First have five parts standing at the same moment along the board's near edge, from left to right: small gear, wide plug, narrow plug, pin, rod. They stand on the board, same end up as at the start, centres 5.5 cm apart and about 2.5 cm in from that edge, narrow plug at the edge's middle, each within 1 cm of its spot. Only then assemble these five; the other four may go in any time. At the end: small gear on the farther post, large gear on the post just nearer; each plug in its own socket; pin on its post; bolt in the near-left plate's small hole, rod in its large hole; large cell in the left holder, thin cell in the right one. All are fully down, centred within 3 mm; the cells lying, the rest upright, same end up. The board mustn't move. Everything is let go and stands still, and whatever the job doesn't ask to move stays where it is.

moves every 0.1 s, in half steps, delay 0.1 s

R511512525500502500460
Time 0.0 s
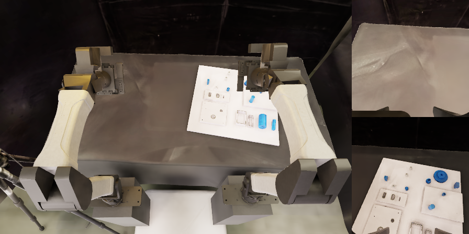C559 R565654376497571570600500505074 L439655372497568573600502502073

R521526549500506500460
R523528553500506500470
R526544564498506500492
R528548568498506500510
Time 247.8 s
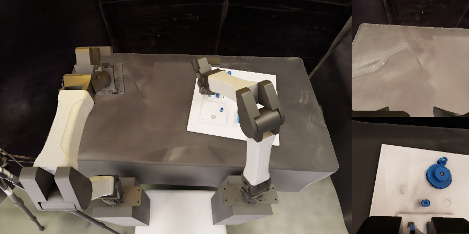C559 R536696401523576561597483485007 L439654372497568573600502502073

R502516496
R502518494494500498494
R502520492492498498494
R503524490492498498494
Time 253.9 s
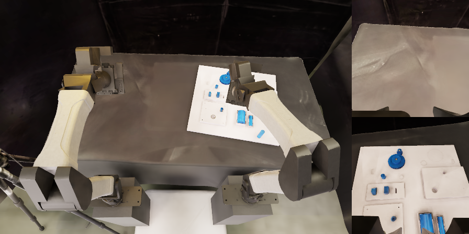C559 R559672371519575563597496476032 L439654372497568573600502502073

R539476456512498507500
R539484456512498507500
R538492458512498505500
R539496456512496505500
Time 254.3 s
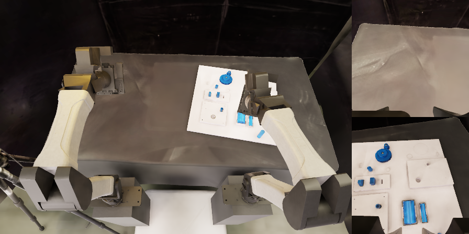C559 R568672360520575563596496473032 L439654372497568573600502502073

R538504462512496505500
R540510466514494505500
R538516470514494503500
R519504491514492503500
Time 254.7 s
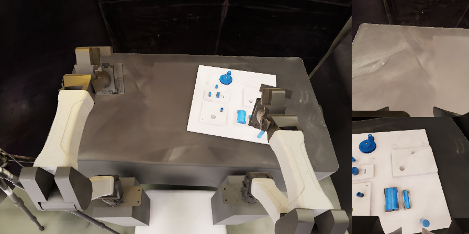C559 R577676348523575562595497469032 L439654372497568573600502502073

R512506507514488503500
R509506517516488503500
R515514517516492501500
R513504523520492499500
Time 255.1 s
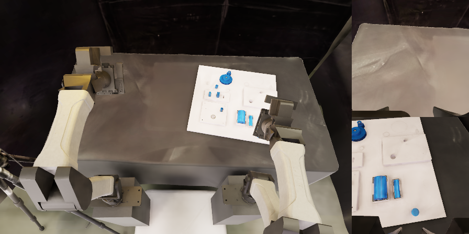C559 R581683341522578559595497469032 L439654372497568573600502502073

R510492535524490499500
R512484541526492499500
R510480543526492497500
R506480544526492497500
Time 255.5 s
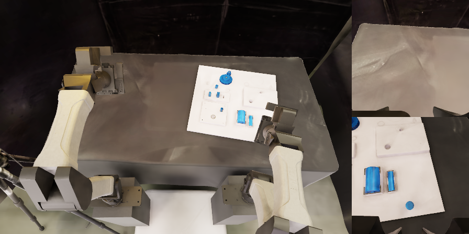C559 R583688338521579558595497469032 L439654372497568573600502502073

R503480546526492497500
R503482546524494497500
R505482546524496497500
R505476548524496497500
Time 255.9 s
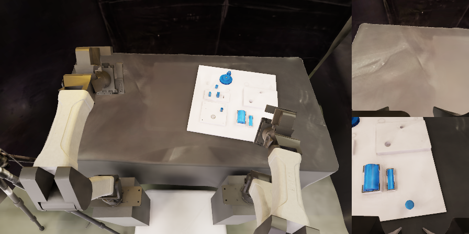C559 R583690338520579558596498471032 L439654372497568573600502502073

R505470548524496497500
R505466548524496497500
R503466546524496497500
R504468544524496497500
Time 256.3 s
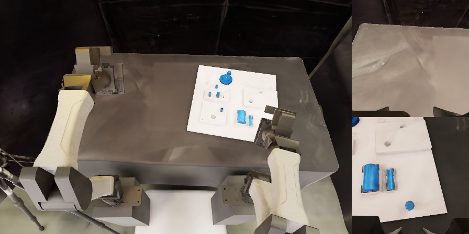C559 R583691339520578559596498471032 L439654372497568573600502502073

R504468544522496497500
R504470540520496497500
R504474532518498497500
R505480526514498499500
